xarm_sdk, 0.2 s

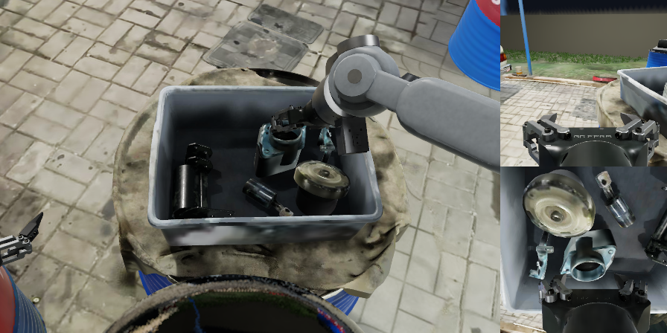R 608 -134 123, 44 21 -87, -22 97 13, 78. L 424 338 148, 92 -27 -28, -27 -96 1, 102. Camera -1 4 848, 58 -6 -81, -3 -100 5
right.set_servo_cartesian([607.9, -133.5, 123.2, 171.6, 28.3, -171.5])
right.set_gripper_position(655)
left.set_servo_cartesian([423.8, 337.9, 148.3, 177.4, -73.9, -13.4])
left.set_gripper_position(850)

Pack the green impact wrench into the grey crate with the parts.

right.set_servo_cartesian([616.2, -132.4, 106.2, 171.7, 28.1, -171.6])
right.set_gripper_position(650)
